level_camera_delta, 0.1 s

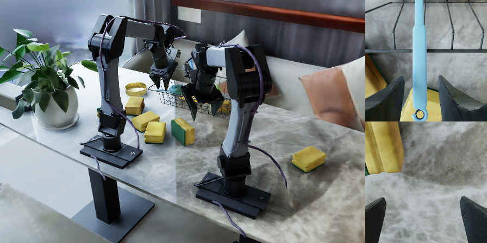R 69 634 1093, -14 92 36, 91 -2 41, 73. L -84 640 1332, 17 93 33, 89 0 -45, 33. Camera 757, 0 52 85, 100 0 0

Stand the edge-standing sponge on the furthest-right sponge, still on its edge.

R458492517506488505499 L500500500500500500501
